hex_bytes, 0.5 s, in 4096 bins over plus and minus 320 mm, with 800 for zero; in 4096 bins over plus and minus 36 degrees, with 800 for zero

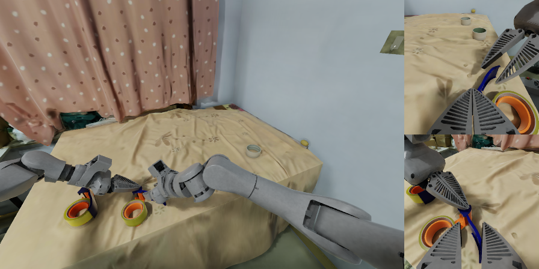R -215 561 439, -59 67 44, 60 1 80, 46. L -286 573 465, 69 66 29, 39 0 -92, 0. Base. Camera 645, 0 55 84, 100 1 0

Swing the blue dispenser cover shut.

7FD8967FF8017FE801D807FE8037FD800800800FFF800800800
